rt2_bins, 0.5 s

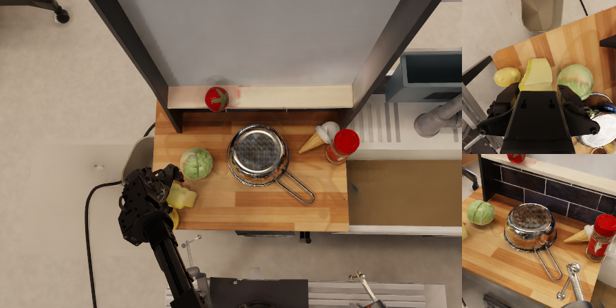R 232 162 86, 11 -5 -99, 94 -31 12, 48. Camera 149 0 785, 22 8 -97, 3 -100 -7

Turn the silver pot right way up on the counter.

0 125 124 147 127 129 127 0
